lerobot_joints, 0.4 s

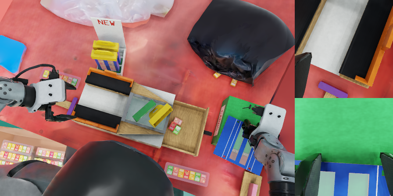R joints -49 -55 38 17 77 46 -13, 343 -234 82, 52 2 -85, 9 -100 3, 49. L joints 55 71 46 -27 -40 11 -55, 151 237 174, 34 -55 -76, -85 -53 0, 71. Camera 115 -1 788, 22 11 -97, 46 -89 0
{"right_j1.pos": -48.7, "right_j2.pos": -55.2, "right_j3.pos": 38.2, "right_j4.pos": 17.2, "right_j5.pos": 77.3, "right_j6.pos": 45.7, "right_j7.pos": -12.9, "right_grip.pos": 60, "left_j1.pos": 54.6, "left_j2.pos": 71.4, "left_j3.pos": 46.0, "left_j4.pos": -26.9, "left_j5.pos": -40.5, "left_j6.pos": 11.4, "left_j7.pos": -54.6, "left_grip.pos": 86}

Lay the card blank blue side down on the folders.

{"right_j1.pos": -23.0, "right_j2.pos": -67.5, "right_j3.pos": 30.2, "right_j4.pos": -15.0, "right_j5.pos": 71.1, "right_j6.pos": 21.4, "right_j7.pos": -23.6, "right_grip.pos": 49, "left_j1.pos": 54.6, "left_j2.pos": 71.4, "left_j3.pos": 46.0, "left_j4.pos": -26.9, "left_j5.pos": -40.5, "left_j6.pos": 11.4, "left_j7.pos": -54.6, "left_grip.pos": 89}
